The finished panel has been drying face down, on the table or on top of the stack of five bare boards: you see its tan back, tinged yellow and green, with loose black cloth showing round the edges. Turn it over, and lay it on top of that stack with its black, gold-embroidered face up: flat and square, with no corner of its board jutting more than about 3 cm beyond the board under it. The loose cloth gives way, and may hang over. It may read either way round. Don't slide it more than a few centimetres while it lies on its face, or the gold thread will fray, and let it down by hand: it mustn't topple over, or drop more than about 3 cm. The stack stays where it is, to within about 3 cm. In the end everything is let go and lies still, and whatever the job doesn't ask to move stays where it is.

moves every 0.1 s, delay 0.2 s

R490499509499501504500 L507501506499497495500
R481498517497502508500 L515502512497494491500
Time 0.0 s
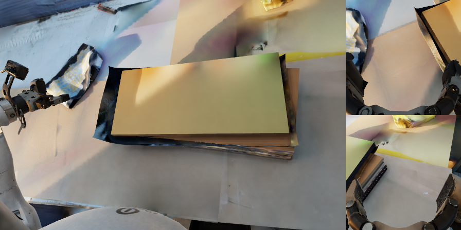C560 R573632318476529593597504524121e548644201 L356627348540561568586500449120e338631241

R472497522497502509500 L520504515496492489500e496495502
R471496524497502509500 L521503516497492488500e492492501
R477497517498501507500 L514506509497495493500
R478496517498501507500 L515505510496495492500
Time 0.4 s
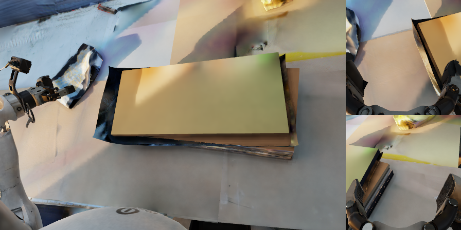C560 R567631325477530592597516519121e547645204 L362627353542558570590486458120e339631242

R475497521497502509500 L519503515496492489500e502500508
R478497517498501507500 L516502512498494491500e498497504
R478498518498502507500 L515505511498495492500
R475499522497503509500 L517506514496492489500
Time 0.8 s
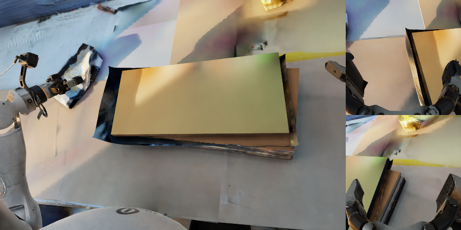C560 R558631333476531592595528516121e545647211 L368628358543556571590471468120e339631244

R477499517498501507500 L516505511497495491500
R478501517498501507500 L516504512498495492500
R476504521497502509500 L518507515497492489500
R478503518498501507500 L517506511497494491500
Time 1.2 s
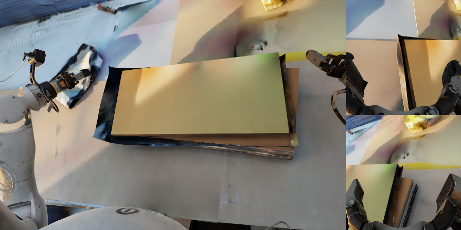C560 R550630341476531592591539511121e542648217 L375630363543553573588458478120e343633247

R479505518498502507500 L516507511497494491500
R477509521497503509500 L517509515497493489500
R478508517497501508500 L516510512497495491500
R482507514498501506500 L513508510498495493500
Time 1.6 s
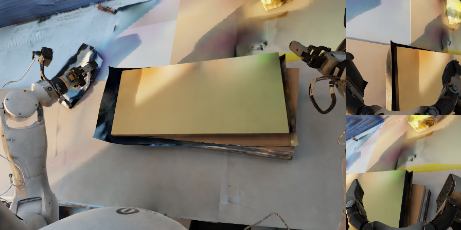C560 R541633349476532592586550506121e537649224 L381633368543550575583445490120e348636250

R485507514498502506500 L512507509498495493500
R484508512498501506500 L512508508498496494500
R488506510498501504500 L508506507499496495500
R493504506 L505504504499498497500
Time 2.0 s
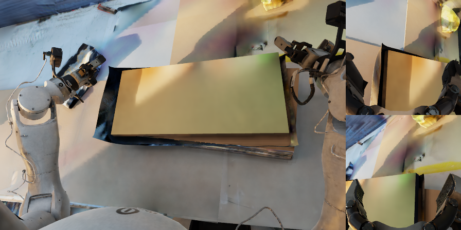C560 R534636355475532591581558502121e533650229 L387636372543548576577436498120e354639253

R494502505499500502500 L504504503499499498500
R494503505499501503500 L504503504499498498500
R493504506 L505504504499498498500
R494504505500500502500 L505503503499498498500
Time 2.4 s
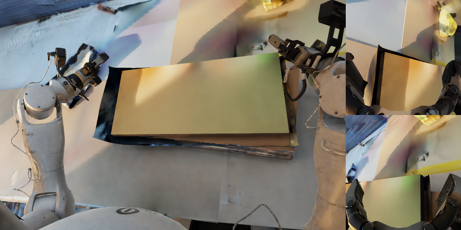C560 R532637358474533591579561500121e530650231 L389638374542548577574432501120e357640253

R495503505 L504503503499498497500
R494503504499500502500 L504503503
R494502504 L503502503500499498500
R497502502 L502501502
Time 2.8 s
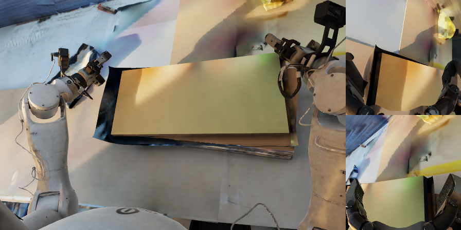C560 R530638360474532591577564500121e529650232 L391639375542547577571430504120e359641254

hold
hold
hold
Re513497496
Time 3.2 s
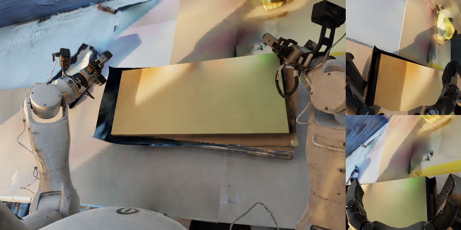C560 R529639360474532591577564499121e529650232 L391639376542547578571429504120e360641254

Re527493492
R501502499e534490490
R500502499e535487491
R500502499e537484491
R501503499e540480491
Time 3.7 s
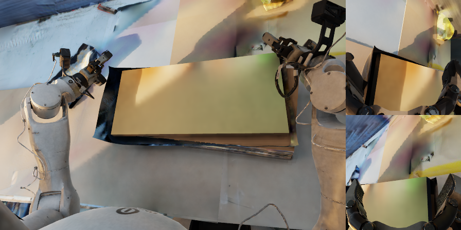C560 R528638361473532591576564500121e537648230 L391639376542547578570429504120e360641254

R502503499e542476492
R502504499e542472492
R503505499e540470494
R504506498e539467494
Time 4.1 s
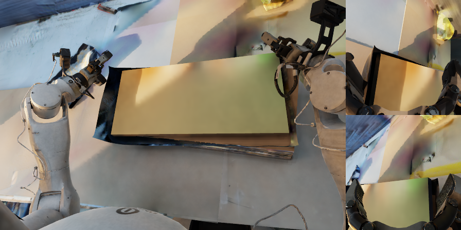C560 R528637361473531591577564501121e548642228 L391640376542547578570429504120e360641254

R505506498e537464496
R506506498e535462497
R507506498498502500500e533460499
R508506498498503500500e531458500
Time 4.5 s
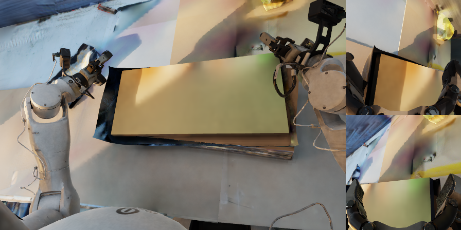C560 R527637361472531591577564502121e559633227 L391640376542547578570429504120e360641254

R509506498498503500500e528457501
R509505497e525456502
R511504498e522454503
R512504498499503501500e520452504
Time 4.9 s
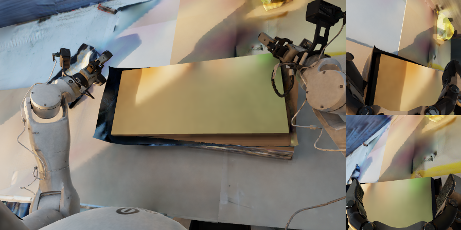C560 R526638361472532590577564501121e568621228 L391640376542547578570429504120e360641254

R512504498499503501500e519447507
R513504498499503501500e517441509
R517505498499504501500e516434511
R522506497499505501500e514427513
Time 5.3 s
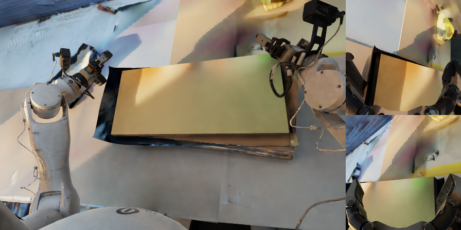C560 R524637361470532590577564503121e572612230 L391640376542547578570429504120e360641254

R527507497498507501500e512420514
R532508497498508501500e509412516
R538508497498509501500e506405519
R543509496498511501500e505409516
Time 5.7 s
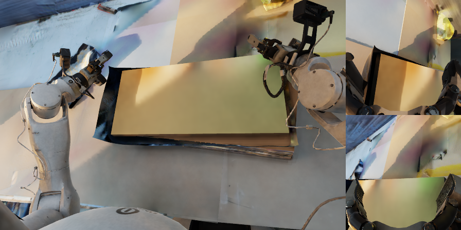C560 R518637361466531589577564507121e573606233 L391640376542547578570429504120e360641254

R548509497498512501500e504415513
R552509497498513501500e504421509
R556509497498514501500e504428506
R561508497498515500500e504434503
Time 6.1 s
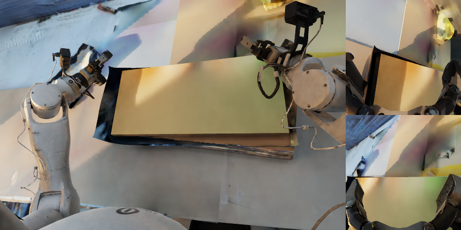C560 R514637361463531588576564510121e573599237 L391640376542547578570429504120e360641254

R564508498498515500500e504441499
R565507498498516500500e504448497
R565507498498516501500e504455494
R564506498498516501500e505462492
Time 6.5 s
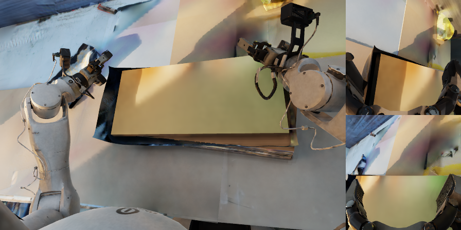C560 R512637361462531587576564510121e573592239 L391640376542547578570429504120e360641254

R561506498498515501500
R557505499499514501500
R548506498499513503500e504481492
R542507498498512503500e503482494
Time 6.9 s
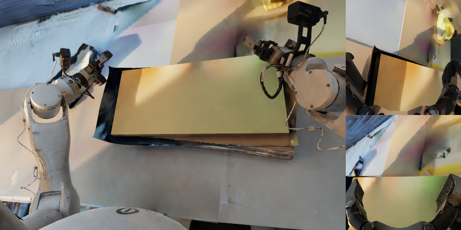C560 R517637361465532588578562508121e573586240 L391640376542547578570429504120e360641254

R542506498498512502500
R542505498499512503500
R542507498499512504500
R529507498498508502500
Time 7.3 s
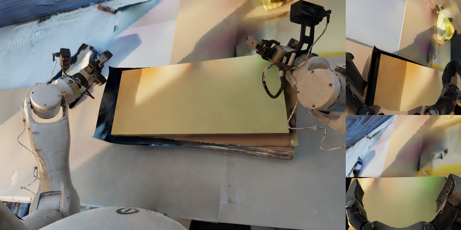C560 R520637361467532589578562506121e573583240 L391640376542547578570429504120e360641254

R518507497498505501500
R512505498499503500500
R506503499
R503502499
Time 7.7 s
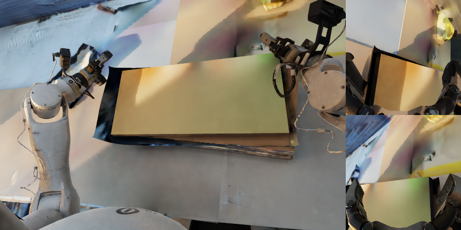C560 R527638361473532591577564500121e574582238 L391640376542547578570429504120e360641254

R502501500
hold
hold
hold
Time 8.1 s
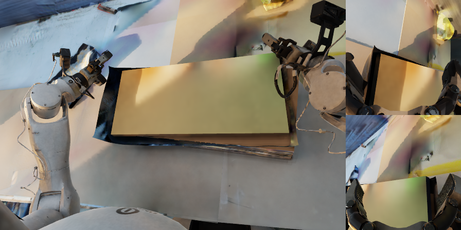C560 R528639360474533591577564499121e574582238 L391640376542547578570429504120e361641254

hold
R500511500 L501511501
R498522500 L504522502
R494520499 L506519500
R493517500 L506517500
R493517501 L505517501
R493518501500501500500 L506520500499501500500
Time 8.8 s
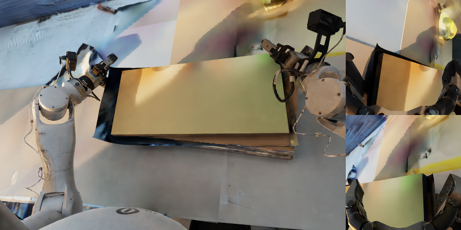C560 R527645361474532591577564499121e573584240 L393645376542546578570429504120e362643253

R493516500 L506516500
R493511500 L505510500
R490507501 L507507499
R489504501 L509505499
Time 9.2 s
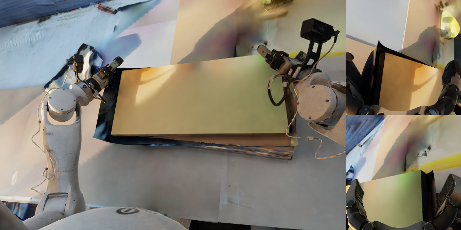C560 R525650361475532591577564498121e571586244 L395651377543546578570429504120e364644252

R487504501 L510505499
R487504501 L511504499
R486504500 L511503499
R486503500 L510503498
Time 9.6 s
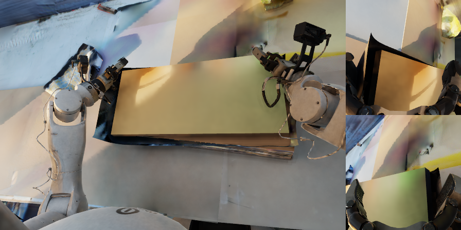C560 R521652362476532592577564498121e570587246 L399653377543547577570429504120e366644252

R487502500 L509502498
R486501499 L511501497
R486501499499497501500 L512501497
R486501498499497502500 L513501497
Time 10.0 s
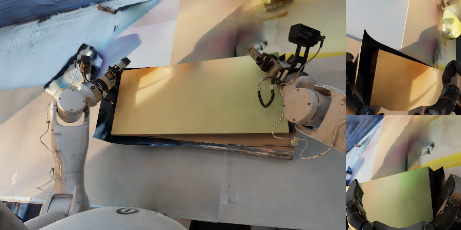C560 R520653363478532592577563497122e569587248 L400654377541547578571429505121e367645252

R486501498499497502500 L513501496499503499500
R485500497500497501500 L513501496499503499500
R484500497500497501500 L514501496499503499500
R484501497499497501500 L515501496500503499500
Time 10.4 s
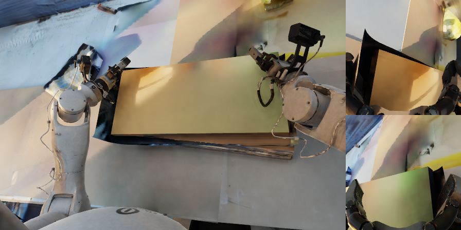C560 R520653363478532592577563496122e569587249 L400654377540547579571430506121e367645252

R484500497499497502500 L515501496500503499500
R484500497499497502500 L514501496499504499500
R484500497500496502500 L514501496499504499500
R484500496500496501500 L514501496499504499500
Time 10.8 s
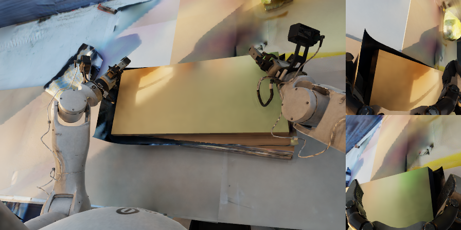C560 R520653363479532592577563495122e569587249 L400654377540547579571430506121e367645252

R484500496499496502500 L514501495500503499500
R484500496499496502500 L514501495500503499500
R484500496499497502500 L514501496499503498500
R484500496500497502500 L514501496499504498500
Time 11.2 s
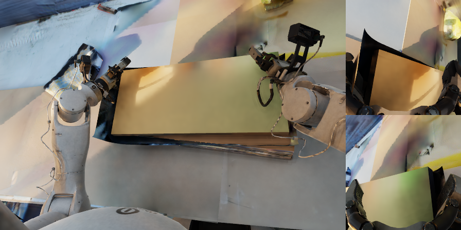C560 R520653363479532592577563496122e569587249 L400654377539547579571430506121e367645252

R484500496500496501500 L514501496499504498500
R483500496499496501500 L514501495499504498500
R484500497499496502500 L514501495499503498500
R484500497499496502500 L514501495499503498500
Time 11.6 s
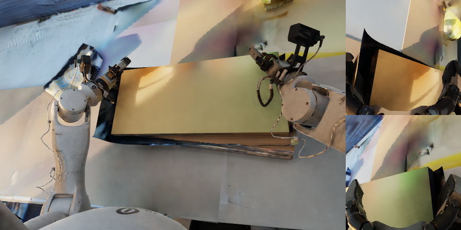C560 R520653363479532592578563496122e568588249 L400654377540547579571430506121e367645252

R484500496500496502500 L514501495499503498500
R484500496500497502500 L514501495499504499500
R484500496499497502500 L514501495499504499500
R484500496499496502500 L514501495499504498500
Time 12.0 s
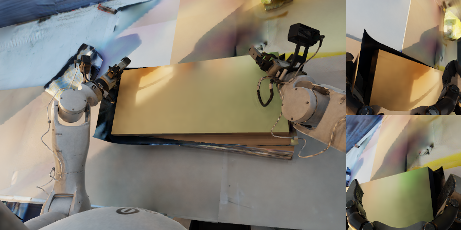C560 R520653363479532592578563496122e568587249 L400654377539547579571430506121e367645252

R483500496499496501500 L514501496500503498500
R484500496500496502500 L514501496500503498500
R484500496500496502500 L514501495499503498500
R484500496499496502500 L514501495499504498500
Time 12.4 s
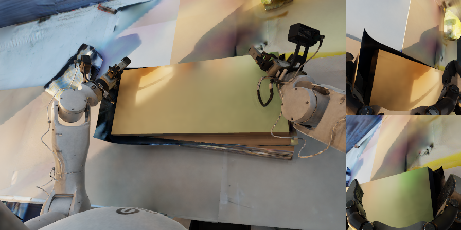C560 R520653363479533592577563495122e568587249 L400654377539547579571430506121e367645252

R484500496499496502500 L514501495499504498500
R484500496500496502500 L514501495499504499500
R484497496499497502500 L514497495500503498500
R484493496499497503500 L514493494502503498500
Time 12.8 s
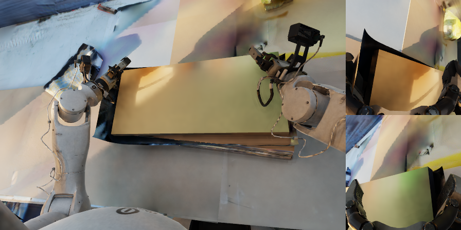C560 R520653363479533592577563496122e569587249 L400654377540547579571430506121e367645251

R483489495499497504500 L515488493503504498500
R483484496500497505500 L514484493504504498500
R482480497501497505500 L514479493506503498500
R482478497500497505500 L514477493507503498500
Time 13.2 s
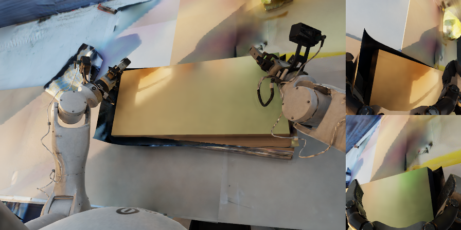C560 R521652362479534592576564493122e569587248 L400653376540546580571430505121e367645250

R482476497500497505500 L515475492507504498500
R482474496501497506500 L515473491507504497500
R482472495501497506500 L514471490506504497500
R481470494500496505500 L515469490506504498500
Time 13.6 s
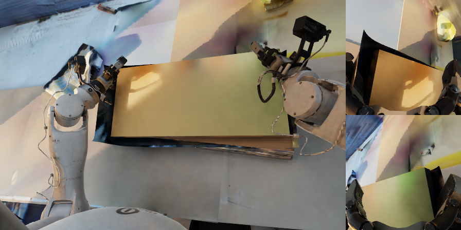C560 R521647362480534592574567491122e571585245 L400646374539540583571430500121e367646247

R480469492501496504500 L515468488505504498500
R480468490501496504500 L514469487504504498500
R480468488501496503500 L514469486503505498500
R479468487502495503500 L514470485502505498500
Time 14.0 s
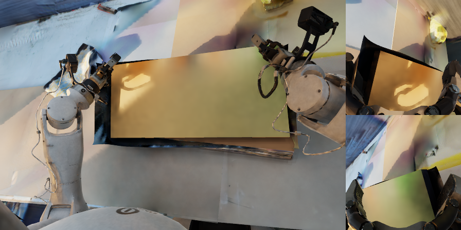C560 R522638360480534592571570489122e573582241 L400637372539535585571430496121e366646246

R479469486502495503500 L513471484501505497500
R480470485501495502500 L513472482501506497500
R480470484501495502500 L513472481501507497500
R480470483502495502500 L513473481501507496500
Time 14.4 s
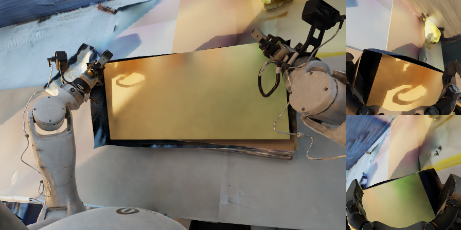C560 R521629356480534592571570489122e575580235 L399628367541533585570429495121e364646246

R480470485502495502500 L513472483502507496500
R481469488502495502500 L512471484503507497500
R482467491502496503500 L512470486504506498500
R482466492502496502500 L513468488505505498500
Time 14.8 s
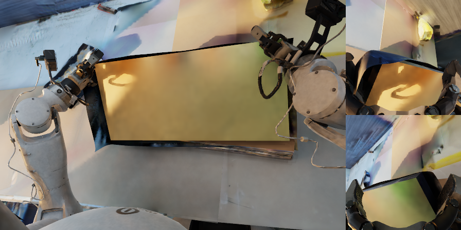C560 R521621351480535591571570489122e577579229 L399619362545532583567426492121e362645246

R482466494502495502500 L513468490506505498500
R482466496502495502500 L514468490507505498500
R484466497503496501500 L515469491507505499500
R485466498503496501500 L516468493507504499500
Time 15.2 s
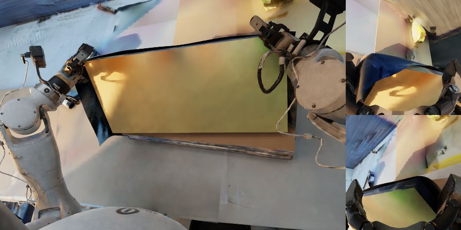C560 R520612349479535591570570489122e578578226 L398609360546526585566426487121e361644247

R487467499502496502500 L517469497507504499500
R489467501502496502500 L519470500507504500500
R494470505503498501500 L524475506505504501500
R498473507503499501500 L526480512503503502500
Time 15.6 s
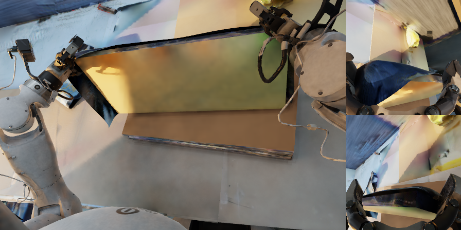C560 R521603350479535591570571489122e578576225 L399599360546519587566427481121e362643251

R499479509 L528485517502504502500
R500482510502499501500 L530487519502505501500
R499484511 L529491519501505500500
R498485511503499501500 L529492519501506500500
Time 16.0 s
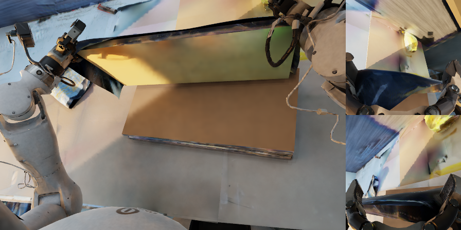C560 R526597353482535592569571487122e577574226 L404593368545517587567429479121e363640259

R497488510503499501500 L528495517502506500500
R494491509502499501500 L526496514502506500500
R490492505502498501500 L522497505501505500500
R489495503502497501500 L520498502501505500500
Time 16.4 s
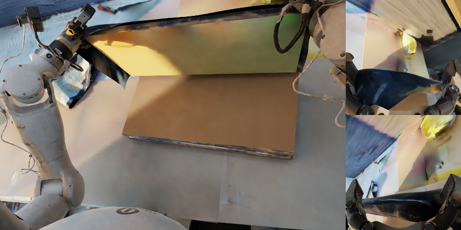C560 R531596358486535593569571484122e577574228 L410593377547517586567430477121e366636267

R489498503502497501500 L521501503501506499500
R488497503502496501500 L520501502501505499500
R486497502502496501500 L517501498501504499500
R484498501503496501500 L516501495501504499500
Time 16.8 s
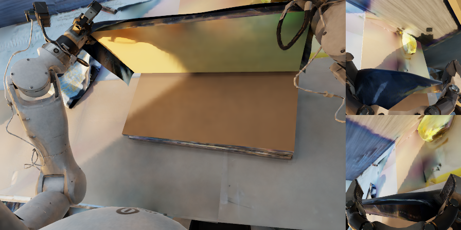C560 R534598359488535593569571482122e576574229 L413595381549518586567430476121e368636269

R483499500503496501500 L515503494501505500500
R483498499502496501500 L515502494501505500500
R482497499502495501500 L514502494501504499500
R482497499502495501500 L514502494501504499500
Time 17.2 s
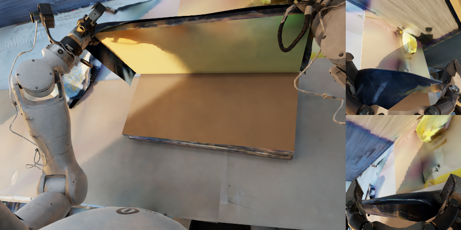C560 R534601360489534593569571482122e576574229 L414597381549518585567430476121e368636268

R482497499502496501500 L515501494501504499500
R482495498502496501500 L515498494501504499500
R481495498501495501500 L515496494501504499500
R481496498501495502500 L515496494501504499500
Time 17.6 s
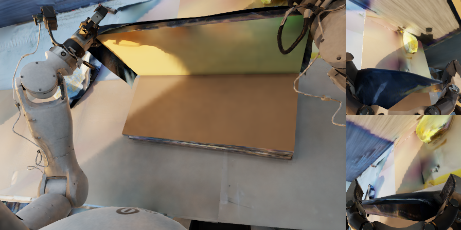C560 R534601360489534594569570483122e576575229 L414599381549518585567430476121e369637267

R482496498501495502500 L514496494501504499500
R482495497501495502500 L515496494501504499500
R482495497501495501500 L515496494501505499500
R482496497501495501500 L515496494501505500500
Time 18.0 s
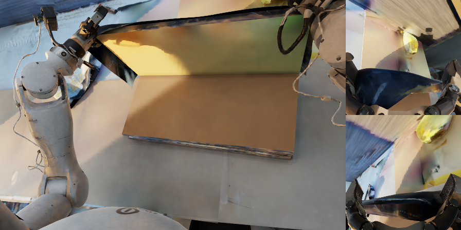C560 R534601360489533594569571483122e576575229 L414599381549517586567430476121e369637267

R482496498501495501500 L515496494501504499500
R482496498501495502500 L514496493501504499500
R482496497501496502500 L514496493500504499500
R482495497501496502500 L515496493500504499500
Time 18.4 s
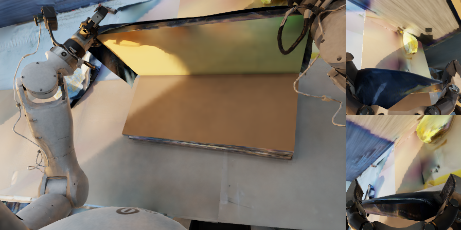C560 R534601360489533594569570483122e576575229 L414599381549517586567430476121e369637267

R482496497500495501500 L515496493501505500500
R482496497500495501500 L515496493501505500500
R482496498501495501500 L515496494501505500500
R482496498501496501500 L515496494501504499500
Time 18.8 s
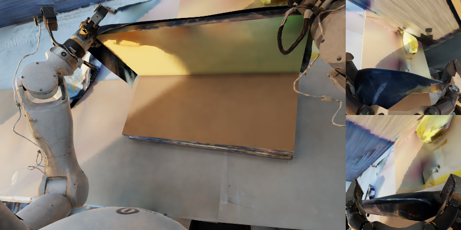C560 R534601360489533594569571483122e576575229 L414599381549517586567430476121e369637267

R482496498501496502500 L515496494500504499500
R481496494499495502500 L514496489501505499500
R480497489498494502500 L513496483503506499500
R480497485498494503500 L512496479504506498500
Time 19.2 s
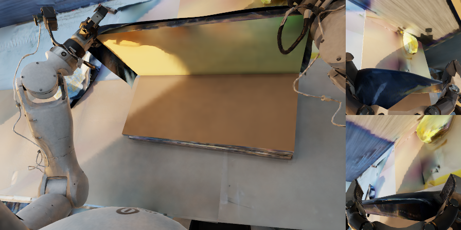C560 R534601360489533594569571483122e577575229 L414599381549517586567430476121e369638266

R480498484497495504500 L511496477504506498500
R480499482496495504500 L511496475504506498500
R479499480496494504500 L510496473505506497500
R479499478495494504500 L509496471506507497500
